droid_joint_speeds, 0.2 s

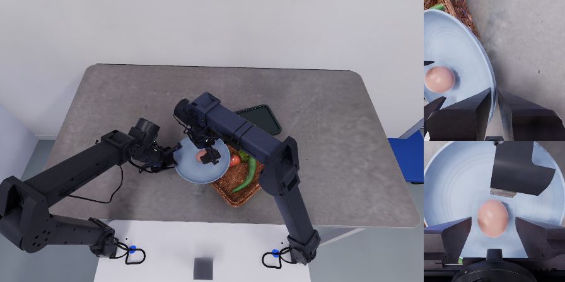R joints 47 127 121 -84 1 111, 288 13 126, -1 0 -100, 89 46 -1, 60. L joints -29 79 52 -39 20 -49, 249 108 113, 17 -50 -85, -25 81 -53, 5. Camera -112 -18 858, 53 0 -85, 3 -100 1

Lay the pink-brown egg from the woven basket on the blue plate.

[-0.05, -0.19, 0.05, -0.15, -0.05, -0.04, 0.32, 0.00, 0.00, 0.00, 0.00, 0.00, 0.00, 1.00]
